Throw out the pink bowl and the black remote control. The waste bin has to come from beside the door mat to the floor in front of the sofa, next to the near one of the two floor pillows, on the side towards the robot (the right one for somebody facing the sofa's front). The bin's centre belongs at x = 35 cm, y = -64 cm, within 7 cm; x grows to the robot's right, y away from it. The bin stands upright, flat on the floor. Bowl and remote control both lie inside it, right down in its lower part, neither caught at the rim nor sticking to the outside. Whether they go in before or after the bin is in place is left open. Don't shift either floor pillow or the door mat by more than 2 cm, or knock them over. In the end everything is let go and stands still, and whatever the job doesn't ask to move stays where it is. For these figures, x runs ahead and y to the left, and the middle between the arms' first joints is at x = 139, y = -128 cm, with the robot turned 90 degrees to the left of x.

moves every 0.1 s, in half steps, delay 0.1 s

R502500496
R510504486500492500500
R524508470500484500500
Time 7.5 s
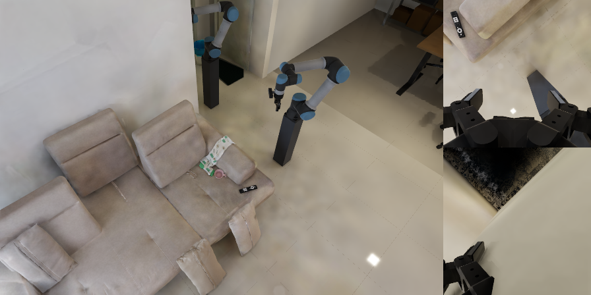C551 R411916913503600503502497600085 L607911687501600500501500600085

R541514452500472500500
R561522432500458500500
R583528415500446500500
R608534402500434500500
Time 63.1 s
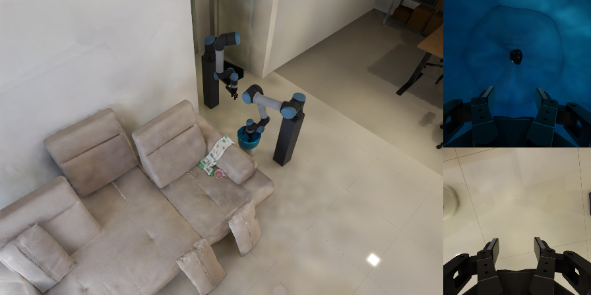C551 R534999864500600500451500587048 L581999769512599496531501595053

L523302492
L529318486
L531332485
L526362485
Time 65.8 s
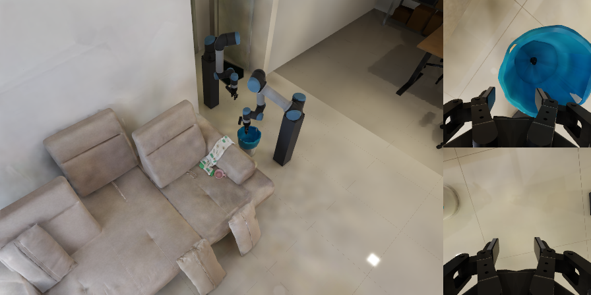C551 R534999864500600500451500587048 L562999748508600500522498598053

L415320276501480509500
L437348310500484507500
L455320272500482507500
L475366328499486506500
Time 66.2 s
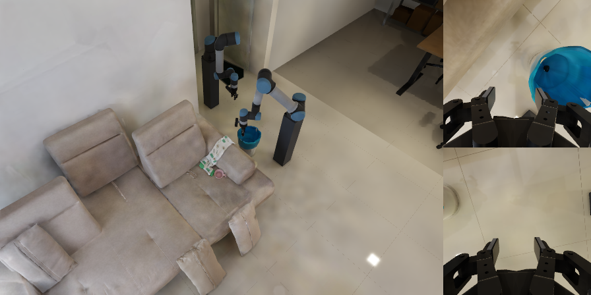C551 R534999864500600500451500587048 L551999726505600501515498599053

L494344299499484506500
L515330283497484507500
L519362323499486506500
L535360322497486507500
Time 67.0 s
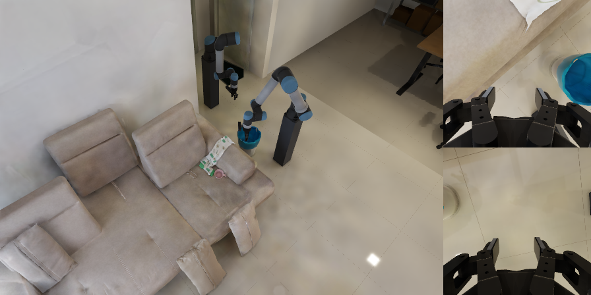C551 R534999864500600500451500587048 L553999684501600501503499600053

L513476468
L506488484
L503494491
L501498494
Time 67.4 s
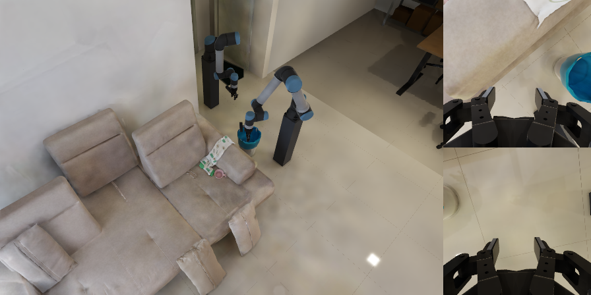C551 R534999864500600500451500587048 L555999679501600500502500600053

hold
hold
hold
hold
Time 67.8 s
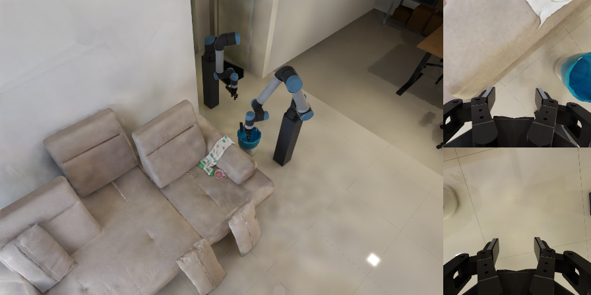C551 R534999864500600500451500587048 L556998679501600500502500600053

hold
L494504499
L476508489
L449518476500498500500
L418530458
L389544439500494500500
L362558420500494500500
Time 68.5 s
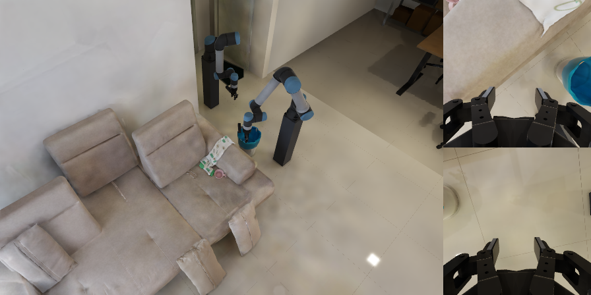C551 R534999864500600500451500587048 L550999676500600500502500600053

L344576403500492500500
L332592387500492500500
L329608375500492500500
L332622366502492499500
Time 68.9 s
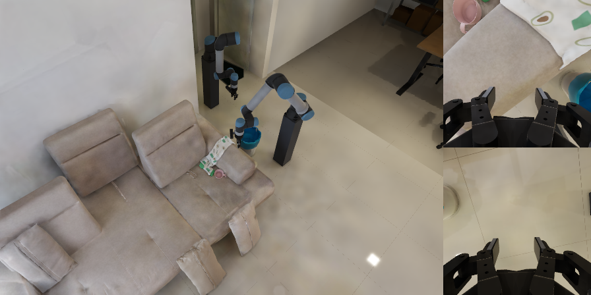C551 R534999864500600500451500587048 L532999665500600500499500600053

L342636359502492499500
L358644358501490497500
L377650361501490497500
L397650367501492497500
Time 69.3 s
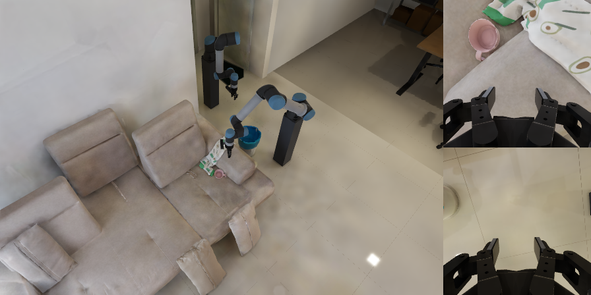C551 R534999864500600500451500587048 L511999649500600500495500600053

L418646377502492499500
L437636391500494500500
L454622406500494500500
L469602427
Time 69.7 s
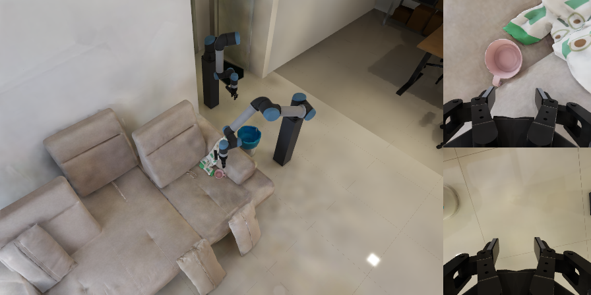C551 R534999864500600500451500587048 L500999634500600500492500600053

L482578447
L493554467
L500534481
L503522491
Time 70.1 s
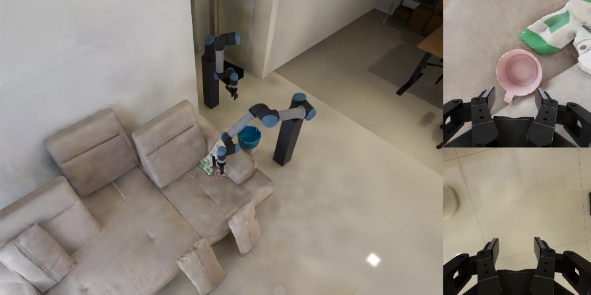C551 R534999864500600500451500587048 L496999626499600500490500600053

L505516497
L506512498
L506510498
L504508500
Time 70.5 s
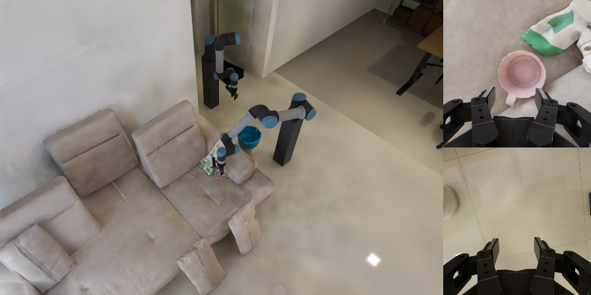C551 R534999864500600500451500587048 L496999626499600500490500600053

L504506500
L503504501
hold
hold
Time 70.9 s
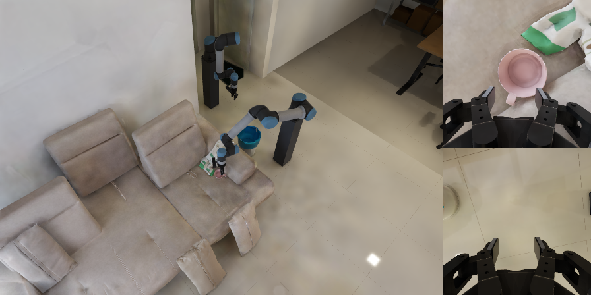C551 R534999864500600500451500587048 L497999625500600500490500600053

hold
hold
L495504492508498505486
L489510483514498510486
L485516474520498516486
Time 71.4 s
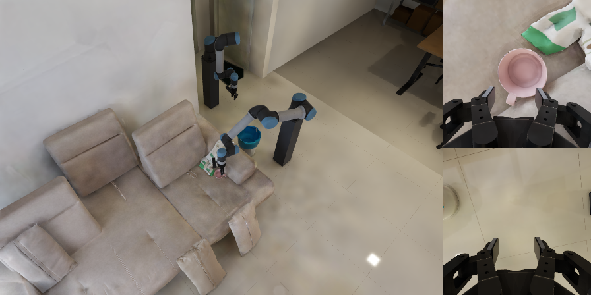C551 R534999864500600500451500587048 L497999625499600501490499599053

L485514476519498514490
L484518472520498516495
L483520470521498517500
L482524469522498519500
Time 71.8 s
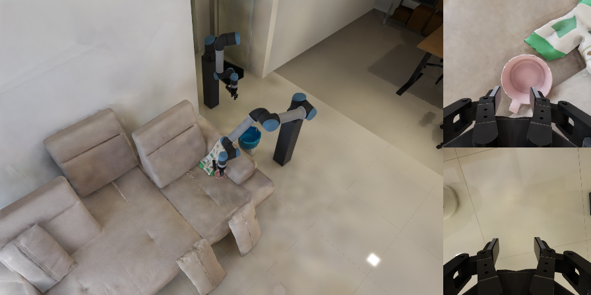C551 R534999864500600500451500587048 L495999622494599508489491599039

L484520475520498516500
L487526480516498514500
L489530483512500511500
L492526488507500507500
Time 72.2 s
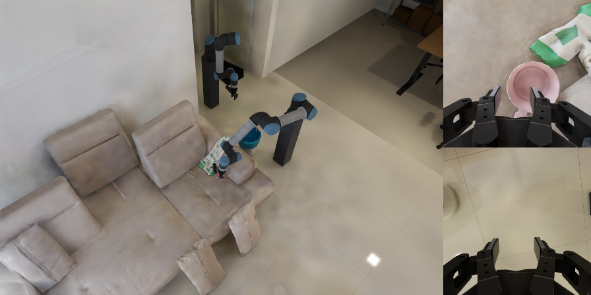C551 R534999864500600500451500587048 L493999619487598516489482598039

L496530493505500504500
L498534497
L499532498
L499530498
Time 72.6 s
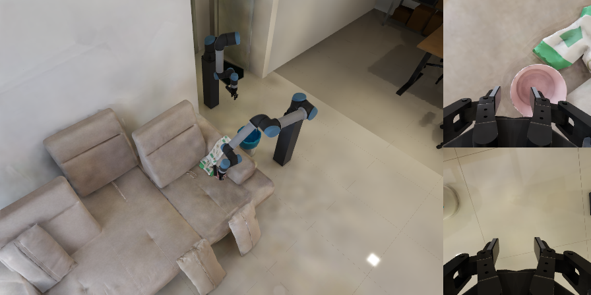C551 R534999864500600500451500587048 L492999618485597519490480597039

L498526501
L498524501
L498518501
L498512501
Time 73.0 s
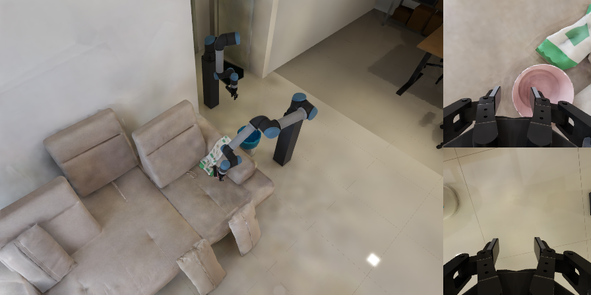C551 R534999864500600500451500587048 L493999618485597519490479597039

L498506501
hold
L498500501501500502460
L497500499501500502460
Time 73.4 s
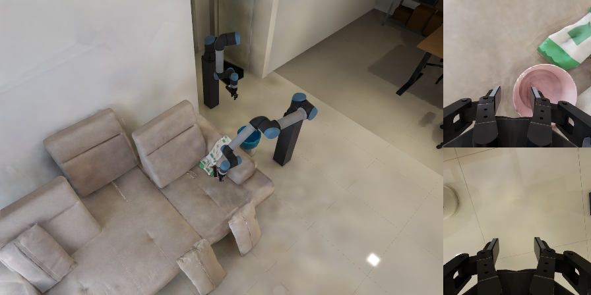C551 R534999864500600500451500587048 L493999618485597519490479597039

L497500499501500502460
hold
L499498498500500500471
L502498499500500500485
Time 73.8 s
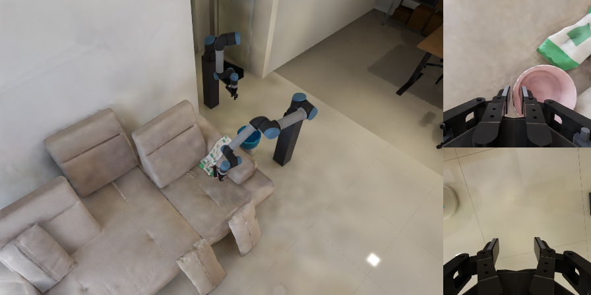C551 R534999864500600500451500587048 L492999618484597520490479597012

L502500499499500498492
L502500499499500498492
L502500499499500498492
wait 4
L501490497
L500478493
L499466491
L497456488
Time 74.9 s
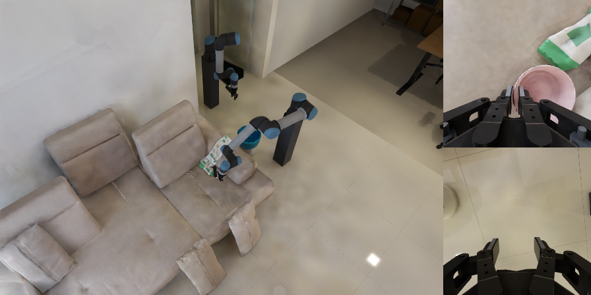C551 R534999864500600500451500587048 L492999618484597519490479597007

L497450485
L495444484
L494452487
L495450489
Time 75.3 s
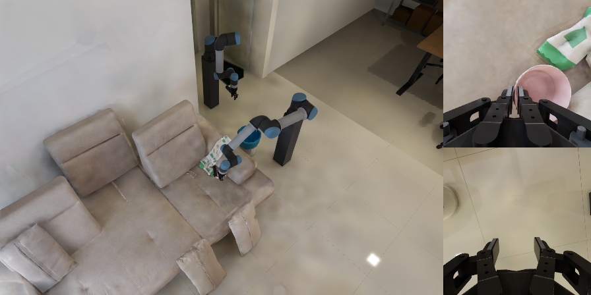C551 R534999864500600500451500587048 L492999616485597519490479597006

L495448489
L496444491
L496442491
L496440491
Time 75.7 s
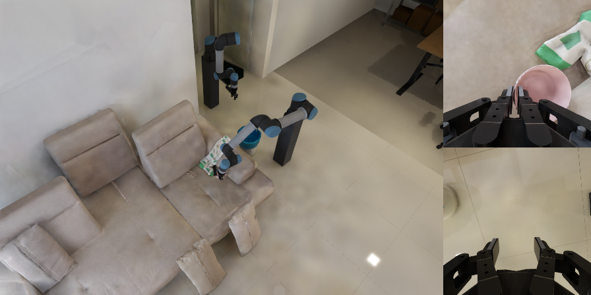C551 R534999864500600500451500587048 L492999615485597519490479597006

L496438491
L496448493
L496448493
L496448493
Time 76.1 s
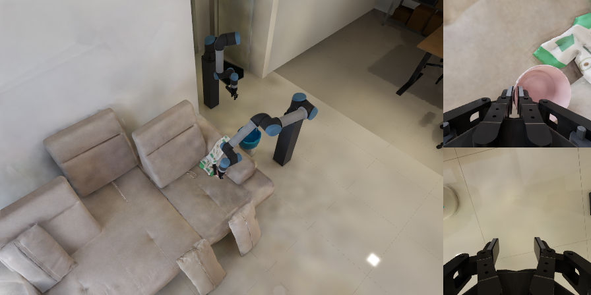C551 R534999864500600500451500587048 L492999614485597519490479597006

L497444492
L496440491
L496438491
L496438491
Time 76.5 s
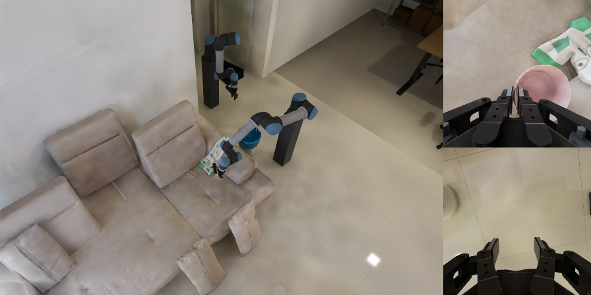C551 R534999864500600500451500587048 L492999614485597519490479597006

L497448492
L497460495
L498470497
L498478497
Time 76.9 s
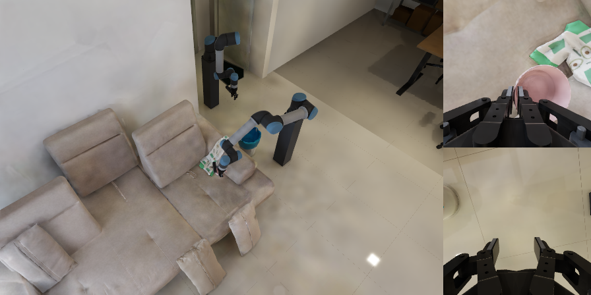C551 R534999864500600500451500587048 L492999613485597519490479597006

L496482498
L497486499
L497490499
L498496501
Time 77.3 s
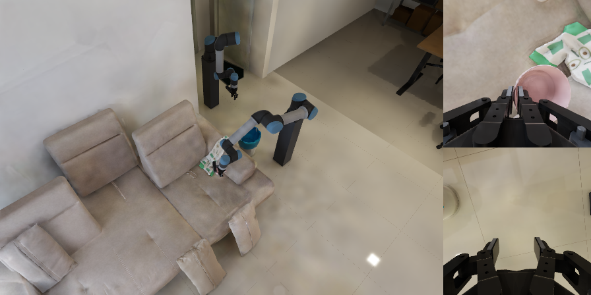C551 R534999864500600500451500587048 L492999613485597519490479597006

hold
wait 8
L502502503
L504496509
L510486522499500498494
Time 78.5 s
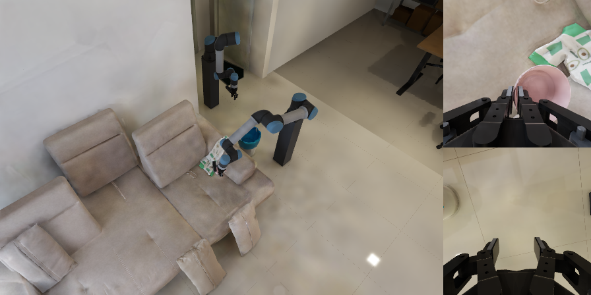C551 R534999864500600500451500587048 L492999613484597519490479597006

L515472538498500497494
L521454555495500496494
L532440572494500494494
L548430588493502493494
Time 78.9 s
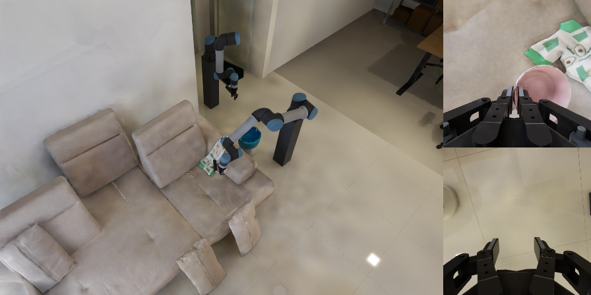C551 R534999864500600500451500587048 L494999617486597519489480597006

L565420603490502492494
L582414616489502490494
L601408627489502490494
L621406636488500489494
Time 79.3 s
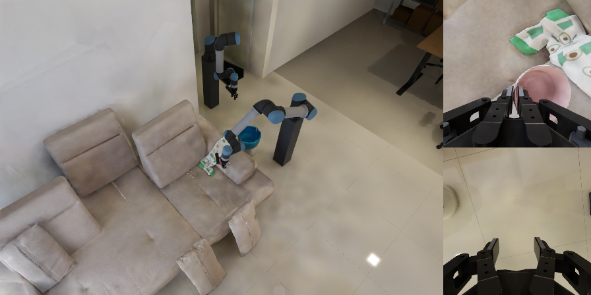C551 R534999864500600500451500587048 L501999628489598515489483598006

L642406642486500490494
L662410643486500490494
L677414641486502490494
L688420636487502492494
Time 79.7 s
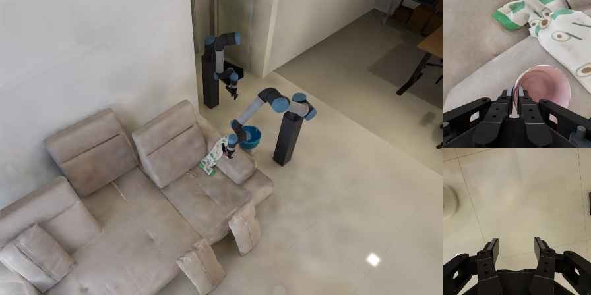C551 R534999864500600500451500587048 L517999645494599510489489599006

L692428628487502492494
L693436618488502493494
L687446608488502493494
L672454593490500495494
